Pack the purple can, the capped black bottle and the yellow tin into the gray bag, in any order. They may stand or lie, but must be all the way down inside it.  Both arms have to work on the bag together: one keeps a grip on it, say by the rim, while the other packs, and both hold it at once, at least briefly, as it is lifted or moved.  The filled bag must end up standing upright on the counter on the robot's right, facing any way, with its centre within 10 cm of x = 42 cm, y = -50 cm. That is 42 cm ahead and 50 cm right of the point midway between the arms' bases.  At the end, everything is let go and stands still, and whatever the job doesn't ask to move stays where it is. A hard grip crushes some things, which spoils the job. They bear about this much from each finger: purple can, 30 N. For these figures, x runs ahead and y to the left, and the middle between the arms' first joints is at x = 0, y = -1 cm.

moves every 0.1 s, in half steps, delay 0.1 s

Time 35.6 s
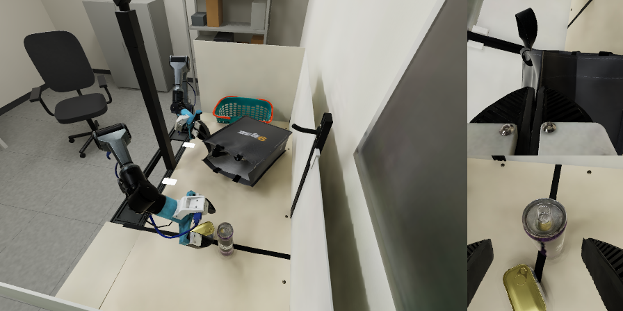C545 R481667337567574507500509400088 L470661444566517427468594493001

R500502490491484496500
R500502488491482496500
R500502488489482494500
R501500492491486496500
R499500496495492497500
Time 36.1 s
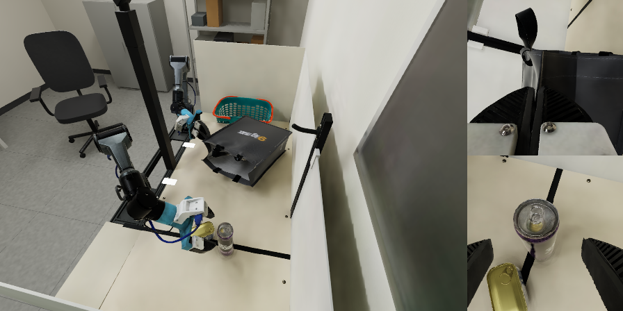C545 R482668334569572508511501401088 L470661444566517427468595493001

hold
R496498501
R496496501
R496498501
R498498502
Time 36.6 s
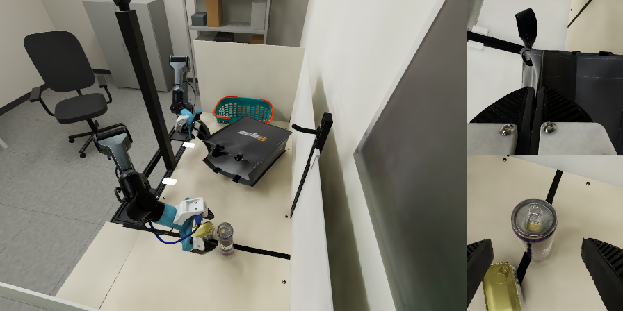C545 R482668333569572509513499401088 L470661444566517427468595493001

hold
hold
hold
hold
hold
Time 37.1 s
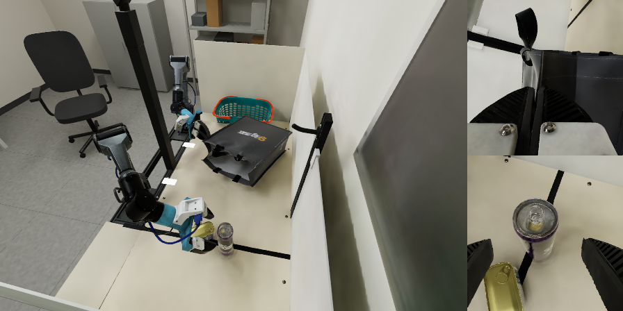C545 R482668333569572509514500401088 L470661444566517427468595493001

R518510507502498500500
R533520512
R543530515502496500500
R547534514
R545538510
R542540509
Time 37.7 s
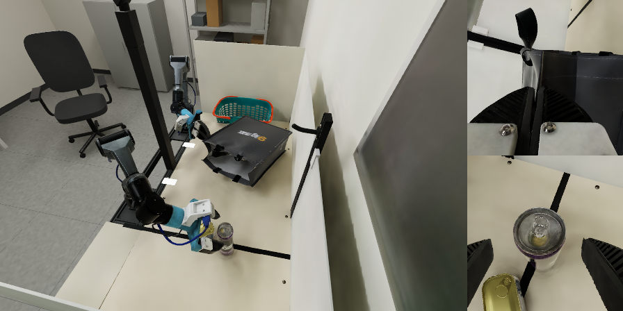C545 R488672335569571512516502401088 L470661444566517427468595493001

R532534507
R523528506
R511518506498500500463
R505512505498500500463
R503510504500500500476
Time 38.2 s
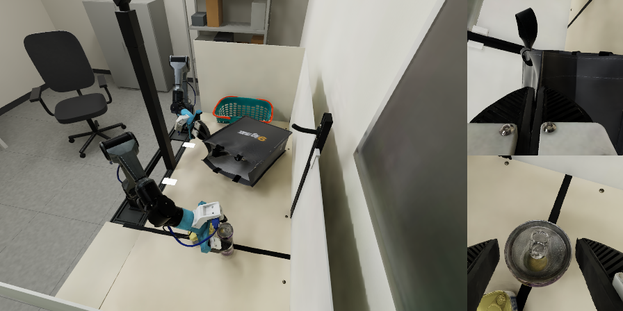C545 R493676336569571512516501401066 L470661444566517427468595493001

R501508504500500502494
R501508506500500502495
R501508504500500502495
R488478500500502502505
R475448498
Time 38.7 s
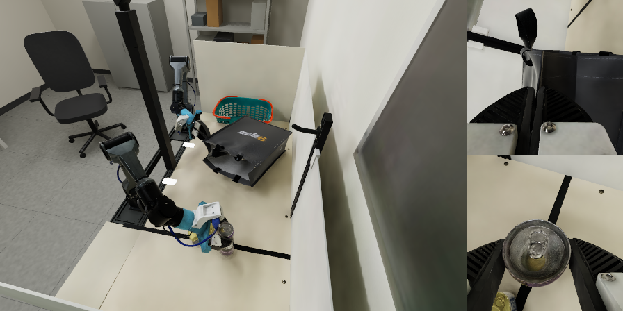C545 R494676336570571512516501401057 L470661444566517427468595493001

R477422498508510499500
R487400498511520496500
R500408502521530494500
R505424507527534493500
R507444517532534496500
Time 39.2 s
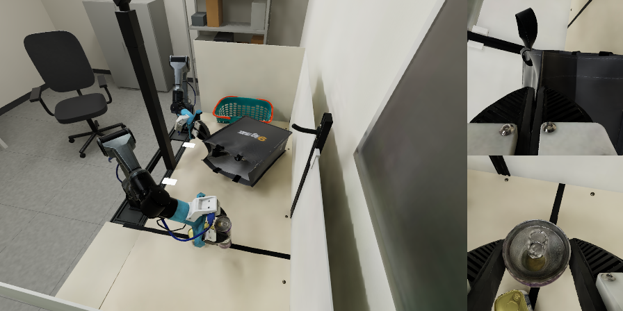C545 R492665336571570510503510401057 L470661444566517427468595493001

R506454523534534498500
R505460528535532500500
R501466528535532500500
R495474529535530502500
R493482532537530504500
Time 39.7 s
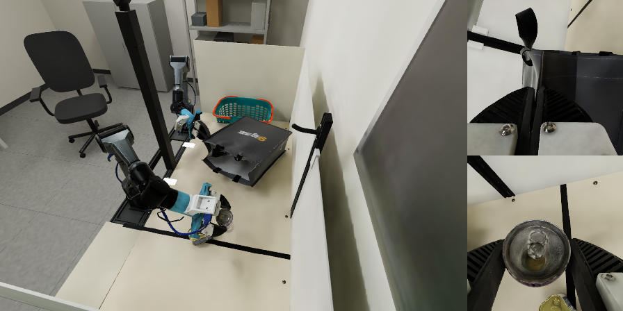C545 R493659340573568510479535409057 L470661444566517427468595493001

R490490534538528507500
R488496537538528509500
R484498537538528509500
R483500540539528511500
R481502542537526512500
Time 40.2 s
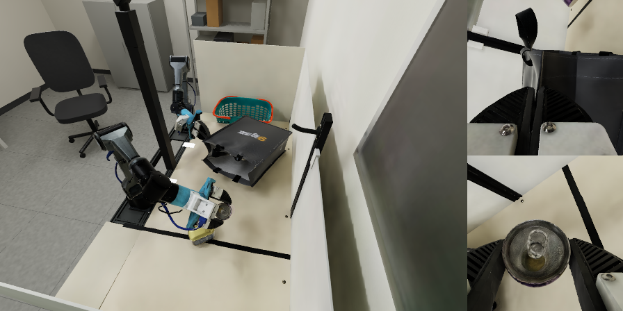C545 R492660347571569513459556429057 L470661444566517427468595493001

R479504542537526512500
R477506543537526514500
R477506543537526514500
R478506545537526516500
R476506545537526516500
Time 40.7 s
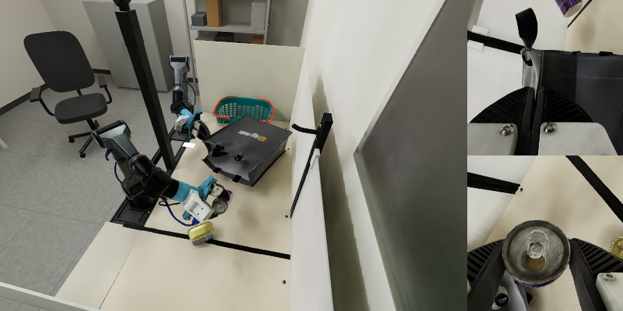C545 R489663355567571519441567456057 L470661444566517427468595493001

R476506545537526516500
R474504545535526516500
R476502545535528516500
R476500545535528516500
R476498545535528516500
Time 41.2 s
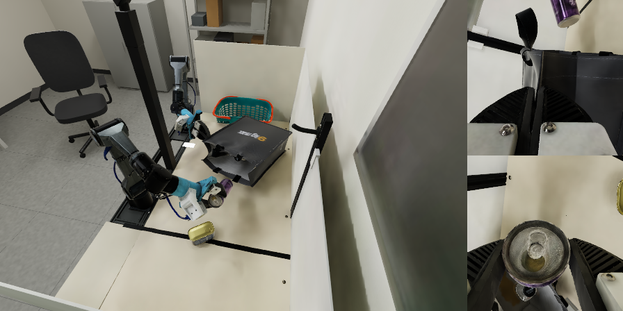C545 R484667364563573525426567492057 L470661444566517427468595493001

R476494545535528516500
R483492531524518510500
R485490531522516510500
R485490529520516509500
R485488531520518509500
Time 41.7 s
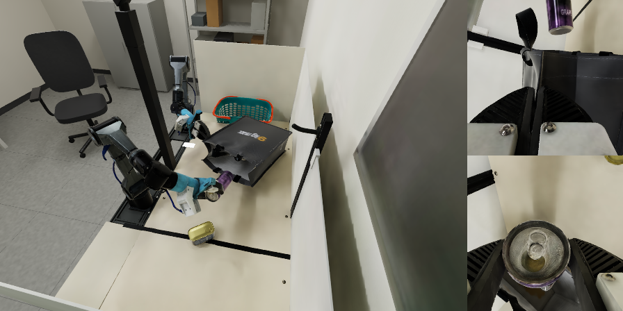C545 R482667370561573529421560514057 L470661444566517427468595493001

R488490523513512506500
R491488518511508504500
R491486518511508504500
R489486520513510504500
R490484522515510505500
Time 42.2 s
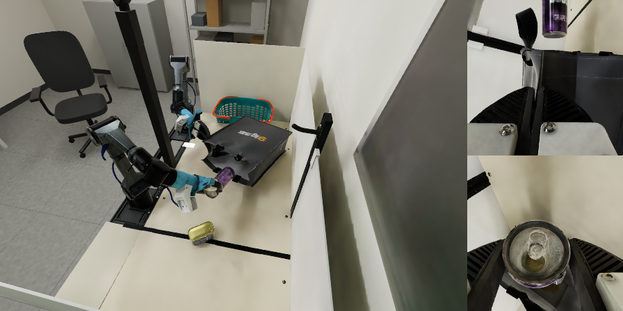C545 R480666373561573531421554528057 L470661444566517427468595493001

R490486524515510505500
R493486519511508502500
R494486513506504499500
R496488509
R497488507
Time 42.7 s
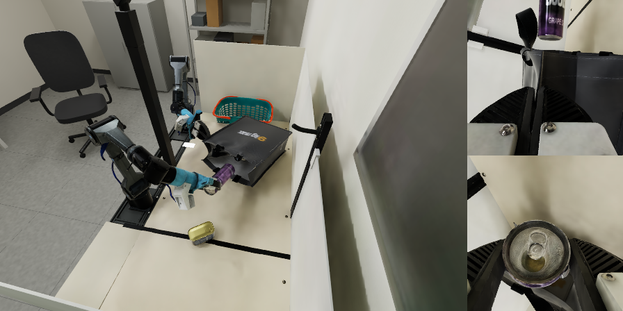C545 R479666376560573533421549536057 L470661444566517427468595493001

R497488505
R497488505
R497490505
R499494504
R500496502
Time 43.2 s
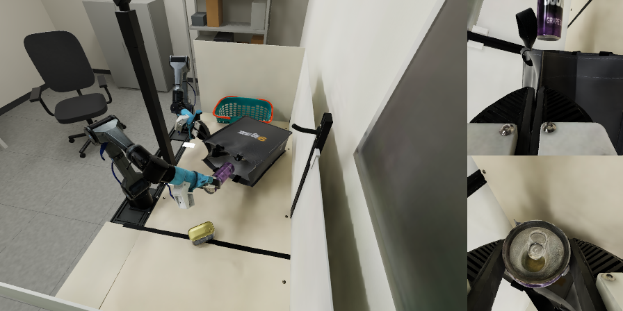C545 R479665377561572533421550536057 L470661444566517427468595493001

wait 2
R526508485495496497500
R550518473493494495500
R550520471493494495500
R552532497495496495500
R553540525495496495500
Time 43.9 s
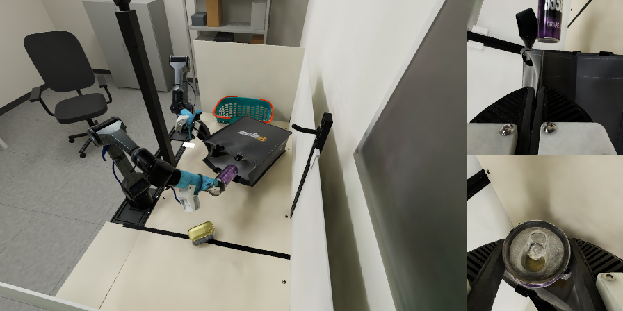C545 R484666375561571534421552533057 L470661444566517427468595493001

R539534526
R533538535498498500500
R533542547
R527538540500500500500
R527542546
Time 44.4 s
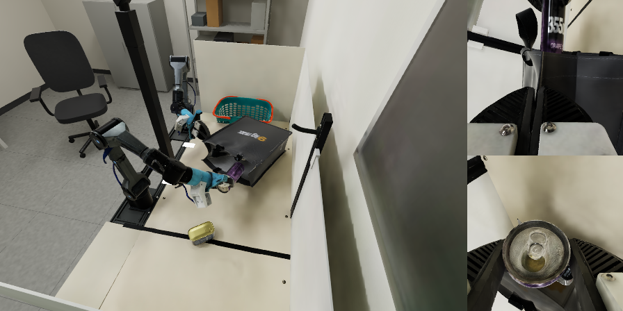C545 R492672384562570535421554529057 L470661444566517427468595493001

R528544552
R531550561496502499500
R532550563
R523546559496502499500
R512542557
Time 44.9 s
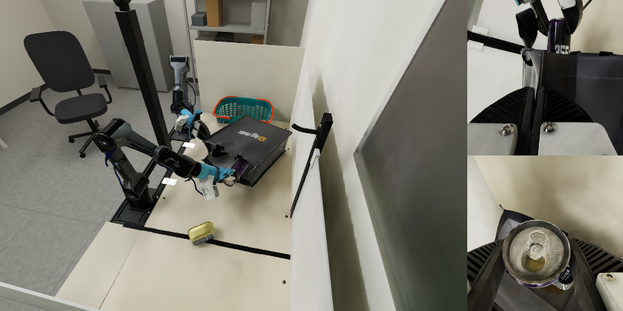C545 R497678397563569535422556529057 L470661444566517427468595493001

R492534544
R473526533
R464518525
R461508521
R470506514
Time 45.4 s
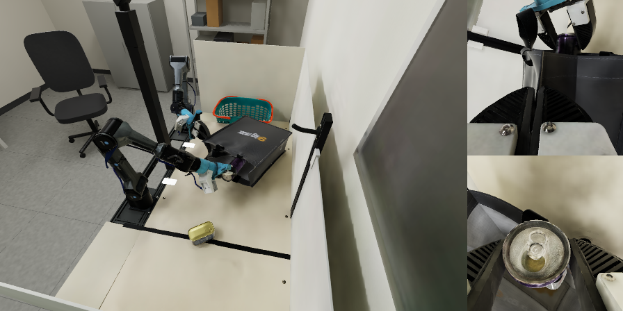C545 R494683407562570535422555529057 L470661444566517427468595493001

R477504508
R488504500496502499515
R495504495494502499515
R499506492494500499509
R501506492
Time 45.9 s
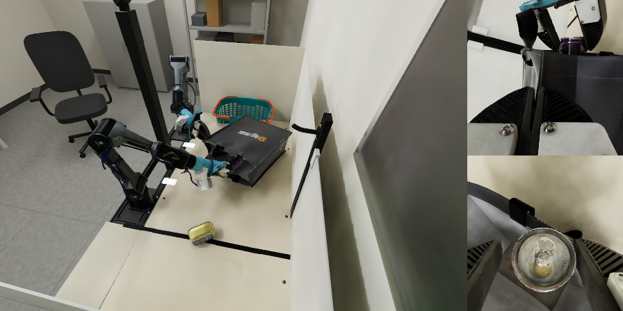C545 R490683410563569535422555530069 L470661444566517427468594493001

R501506492
R499506492
R492494467
R484480444
R478472425500502502523
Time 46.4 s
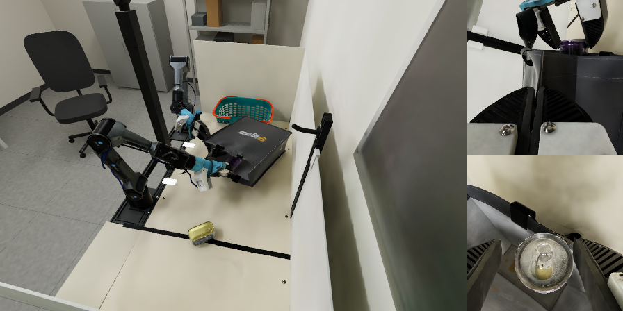C545 R490682407563570533423556530070 L470661444566517427468594493001

R476472421503502506523
R483480448503500504513
R485492448505508507500
R482504436508516511500
R483506430510520512500
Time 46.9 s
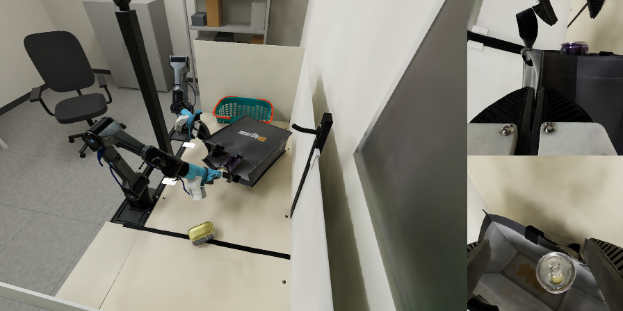C545 R485680393562572532422553534092 L470661444566517427468594493001

R479510427513524514500
R474514425515526516500
R476518433515524514500
R472520432517524515500
R467520431517526515500
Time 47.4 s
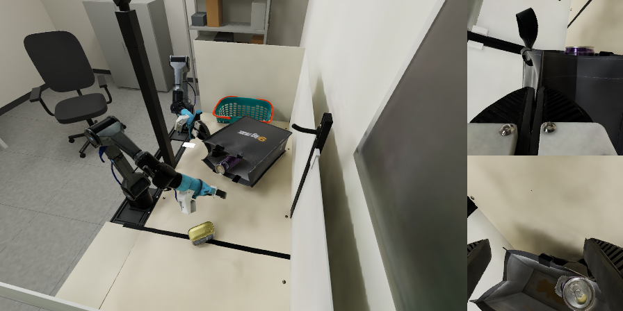C545 R481681377562574526426544551092 L470661444566517427468594493001

R468518437517524515500
R466518437517524513500
R462518434519526513500
R463516440516524511500
R459516440518524511500
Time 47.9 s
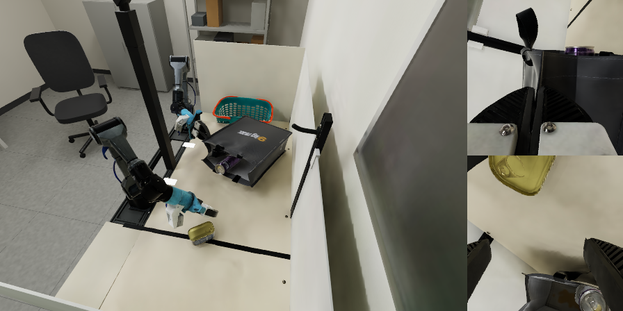C545 R473685363560577522434533567092 L470661444566517427468594493001

R454516437521526513500
R457514443518524511500
R451514444518526511500
R450514446518526509500
R450514450520526509500
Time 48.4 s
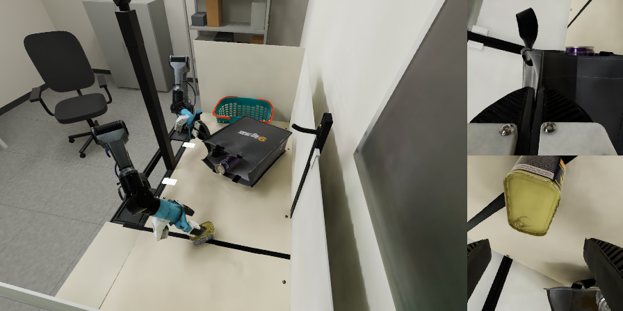C545 R463688349558579518447521582092 L470661444566517427468594493001

R468510467515516505500
R471508475513514504500
R472506479513512504500
R472506479513512504500
R476506482511512502500
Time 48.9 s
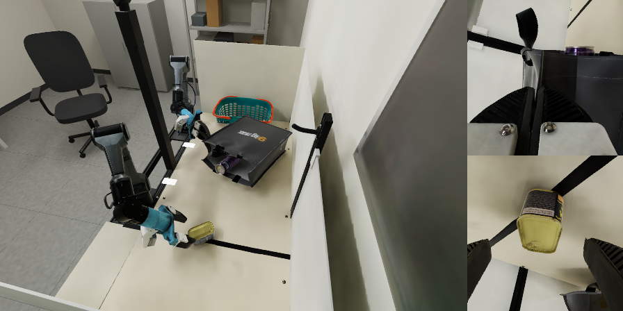C545 R457689343558580516455515588092 L470661444566517427468594493001

R481506485511510502500
R484506489511508502500
R484506491511508502500
R484504491511508502500
R484504491511508502500
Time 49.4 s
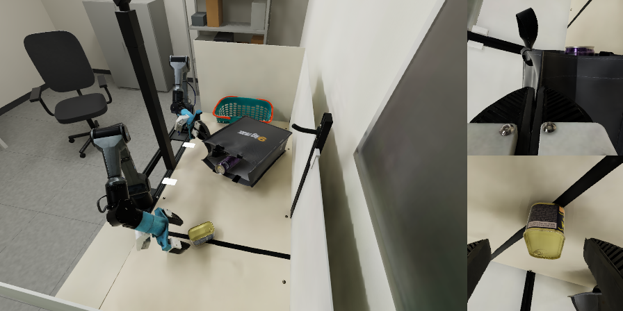C545 R453690340558580515460511591092 L470661444566517427468594493001

R488504492508506501500
R493504495508504501500
R496502499506502501500
R498502500506500499500
R498502502506500499500
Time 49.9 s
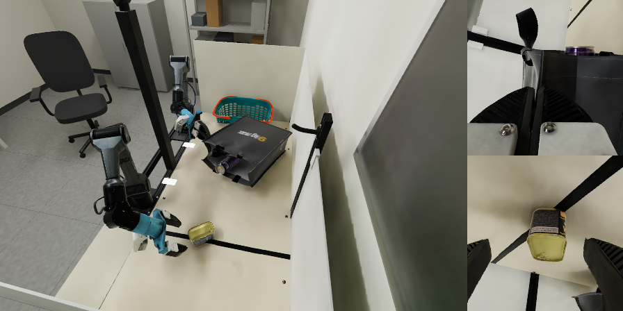C545 R452690338557581515462510592092 L470661444566517427468594493001

R498502502506500499500
hold
hold
hold
hold
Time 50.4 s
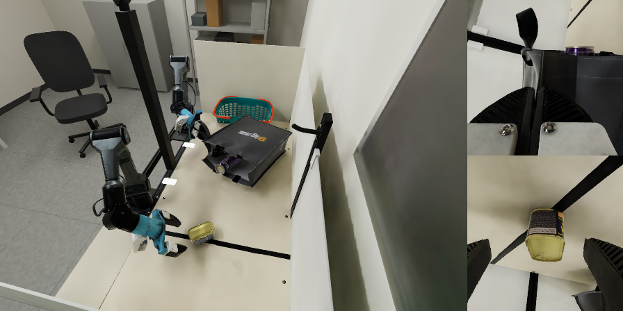C545 R451690339557580517463507592092 L470661444566517427468594493001

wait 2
R518516511510496498500
R536532522517492495500
R548544528517492495500
R550548528511492496500
R545552524
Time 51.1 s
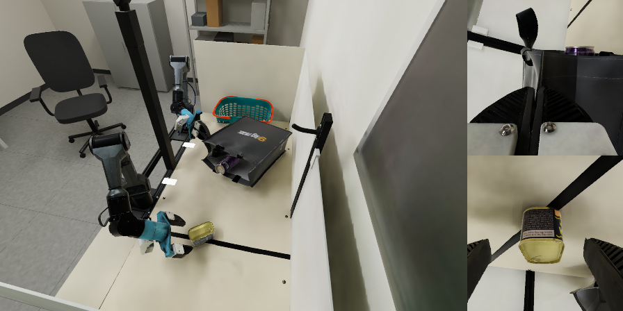C545 R456695341559577525460500592092 L470661444566517427468594493001

R543556523
R532546519
R521534513
R510518508498500500460
R503512508498500502460
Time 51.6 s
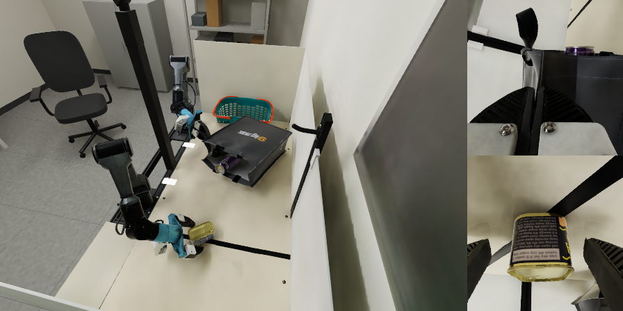C545 R464703345559576527459499591085 L470661444566517427468594493001

R501508508498500502460
R499508506500498502460
R499506506500500502460
R499506506500500502460
R499506506500500502460
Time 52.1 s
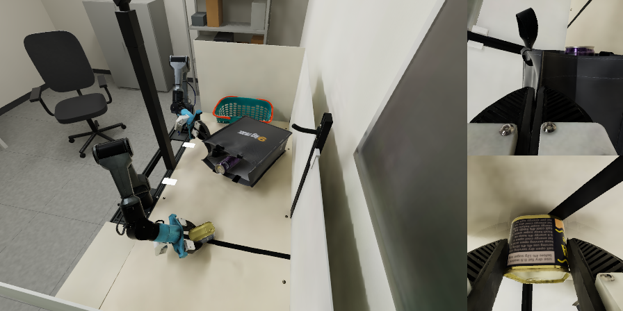C545 R464704344559576527459499591056 L470661444566517427468594493001

R488478502
R479450496
R493430518498490502490
R512412534498482500490
R534422555496476501490
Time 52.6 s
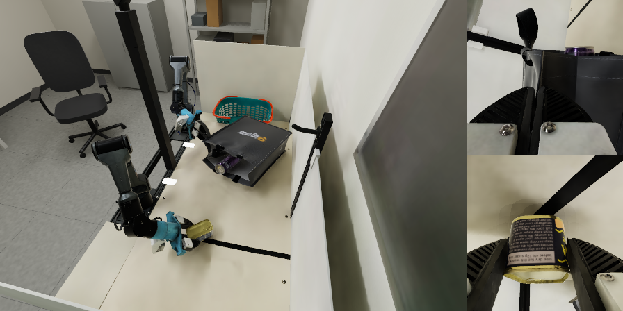C545 R462699346556578528457498591056 L470661444566517427468594493001

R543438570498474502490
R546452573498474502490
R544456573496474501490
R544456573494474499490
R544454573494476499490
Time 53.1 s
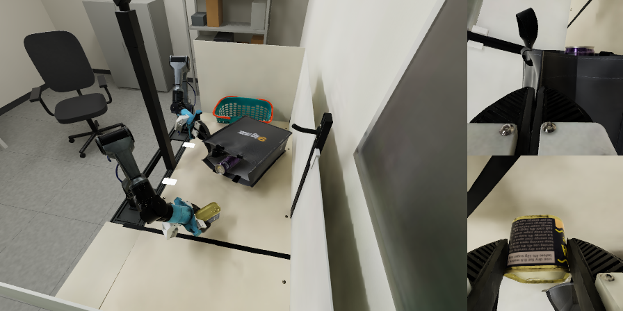C545 R471691359548580537442498581052 L470661444566517427468594493001

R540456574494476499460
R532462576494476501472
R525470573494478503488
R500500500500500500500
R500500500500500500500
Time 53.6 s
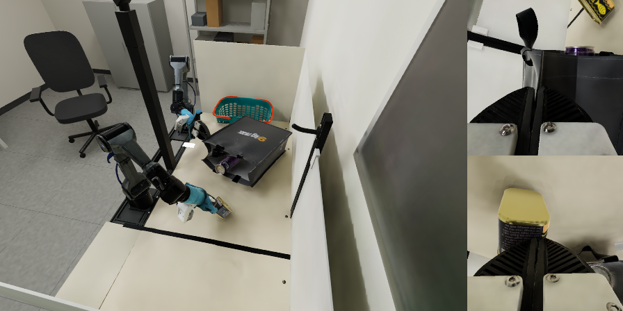C545 R479685374542581541430500571000 L470661444566517427468594493001

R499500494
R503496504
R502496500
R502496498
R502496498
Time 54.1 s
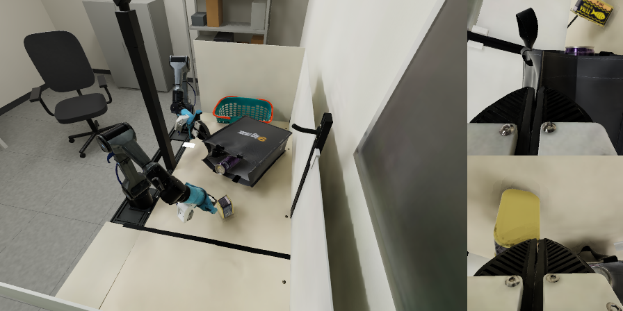C545 R479685374542581541430500572000 L470661444566517427468594493001

R502496498
R499486494498504502500
R499474492497508505500
R501476492497512509540
R505480493496514511540
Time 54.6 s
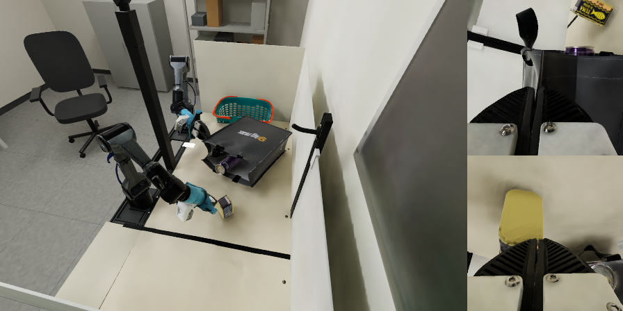C545 R479684373542582539432499574005 L470661444566517427468594493001

R507484493496516511540
R509486492496518511540
R510488490496518511540
R514488487494520511534
R510492488495514507517
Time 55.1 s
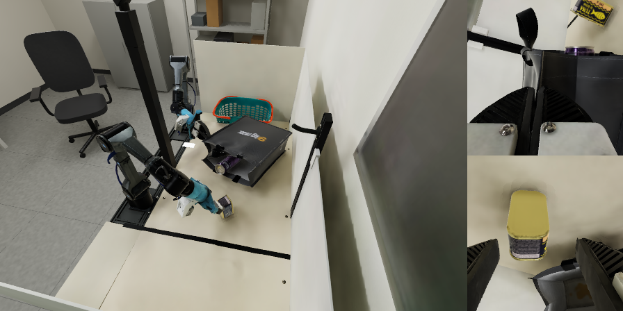C545 R481681371539586533441496581081 L470661444566517427468594493001

R504498491497508505506
R501500496
hold
hold
hold
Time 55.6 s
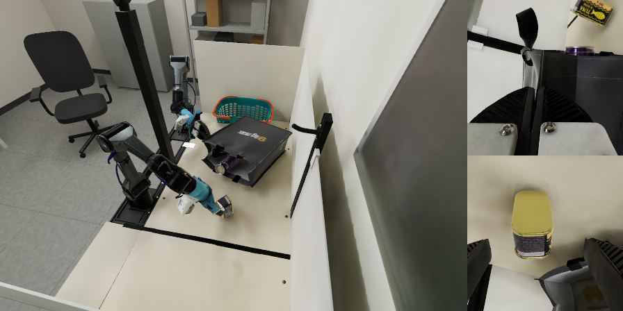C545 R482680371538587530445495583092 L470661444566517427468594493001

hold
hold
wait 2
R511520504498500502500
R522538510497498505500
R531552513493498507500
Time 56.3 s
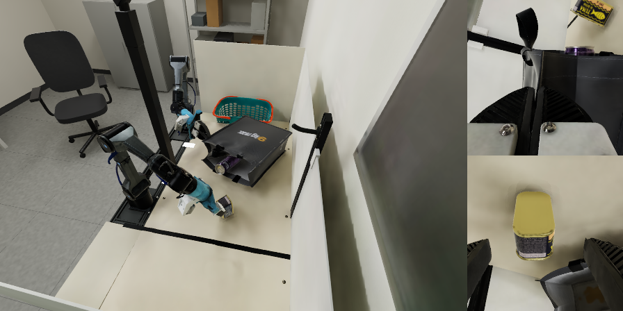C545 R483682371537588530445495583092 L470661444566517427468594493001

R533556512493500507500
R531556513493500507500
R532554510493500507500
R526542508493500505500
R519528505494500503500
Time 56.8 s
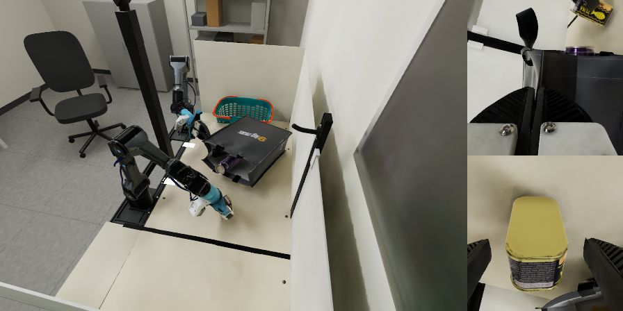C545 R489693374531591526444495583092 L470661444566517427468594493001

R511512502496500501460
R506504499498500500460
R502500498500500500460
R502500498500500500460
R500500500500500500460
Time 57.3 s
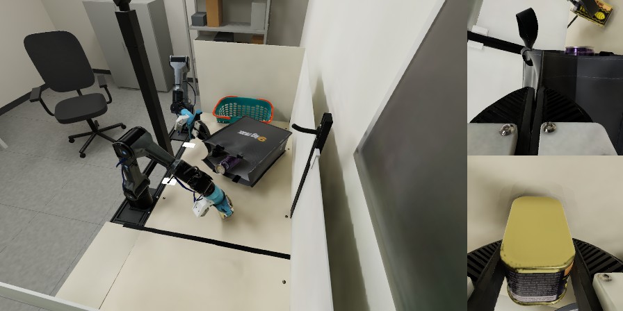C545 R491696375530592525444496583053 L470661444566517427468594493001

R500500500500500500460
R500500500500500500460
R499478504504496491490
R497456507511492482490
R494448521518488476490
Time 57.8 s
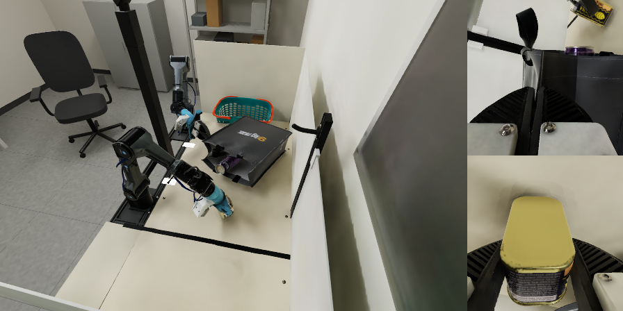C545 R491696375531592526443496582053 L470661444566517427468594493001

R490444536522486474490
R490446545523484471490
R490448546523484471490
R494446544523486468490
R497442541522488466490
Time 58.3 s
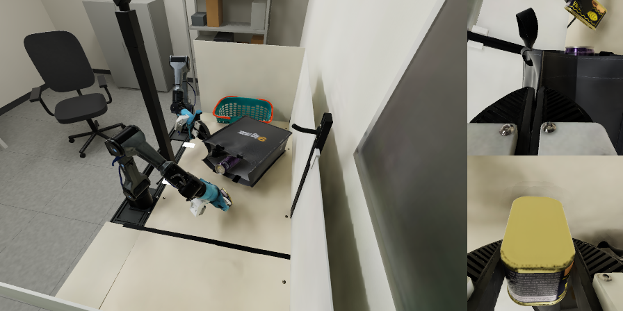C545 R489689381541581541435494576053 L470661444566517427468594493001

R500438536520490462490
R504436532518490462490
R507432527515492461490
R506430523513494459490
R507428519513496457490
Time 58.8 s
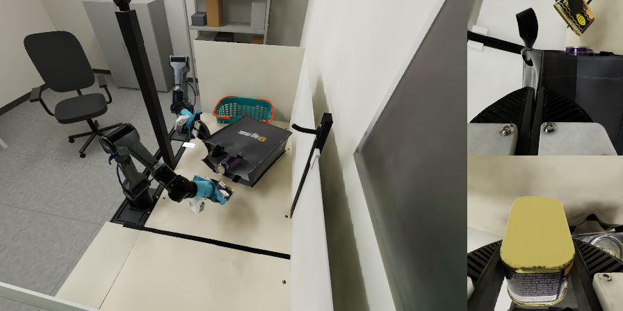C545 R489680386554566553430501571053 L470661444566517427468594493001

R507428517511498457490
R506444513508498468490
R504458509505500481490
R501470508504500489490
R499474506503500491490
